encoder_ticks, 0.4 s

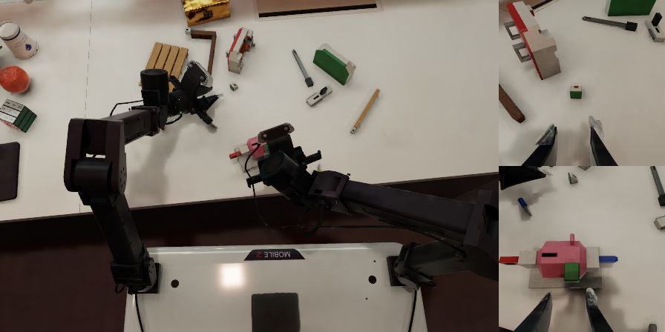R joints 62 88 53 -16 30 31, 262 -7 110, 68 24 -70, 33 -94 1, 27. L joints -6 114 61 15 39 29, 469 146 48, 52 -70 -50, -80 -60 2, 29. Camera -36 55 902, 33 0 -95, -3 -100 -1
2748,3052,2652,1870,2389,2398,27,1984,3348,2745,2216,2497,2373,29

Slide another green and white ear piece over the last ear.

2748,3052,2652,1870,2389,2398,28,1964,3383,2770,2246,2474,2353,30
